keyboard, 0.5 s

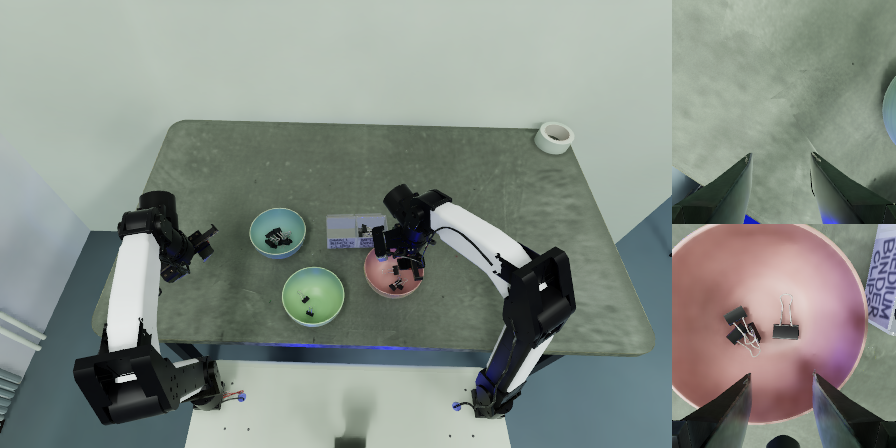R 174 820 464, -1 99 11, -10 -11 99, 35. L -301 759 408, 1 97 24, 76 -16 63, 35. Camera 922, 1 83 56, 100 -1 0

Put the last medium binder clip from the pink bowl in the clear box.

R> a1 f23 w1 i4 L> x1
